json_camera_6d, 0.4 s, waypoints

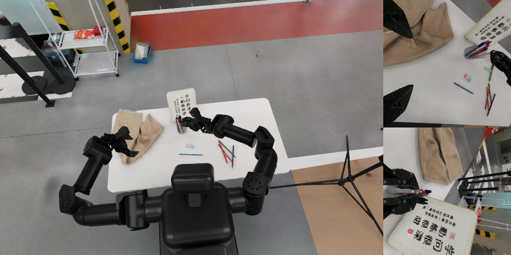R -63 -44 1494, -67 -15 73, 60 -68 41, 9. L -334 114 1392, 52 14 84, 47 77 -43, 95. Camera 1437, -2 -48 -88
{"right": {"position": [-0.063, -0.044, 1.494], "rotation": [-0.433, -0.715, -0.549, 0.603, -0.683, 0.413], "gripper": 0.009}, "left": {"position": [-0.334, 0.114, 1.392], "rotation": [0.707, -0.622, -0.335, 0.474, 0.769, -0.428], "gripper": 0.095}}

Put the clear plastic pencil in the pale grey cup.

{"right": {"position": [-0.070, -0.050, 1.506], "rotation": [-0.457, -0.743, -0.489, 0.610, -0.662, 0.436], "gripper": 0.004}, "left": {"position": [-0.334, 0.114, 1.392], "rotation": [0.708, -0.623, -0.333, 0.475, 0.768, -0.429], "gripper": 0.095}}
